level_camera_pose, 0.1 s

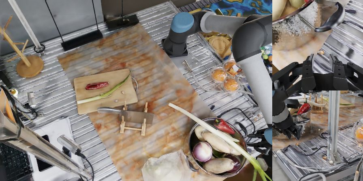R 609 971 237, -52 82 25, 43 0 90, 35. Camera 1036, 3 89 46, 100 -4 0
R652743309448582525543500590035

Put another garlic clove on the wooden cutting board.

R649747311448582525543500590035
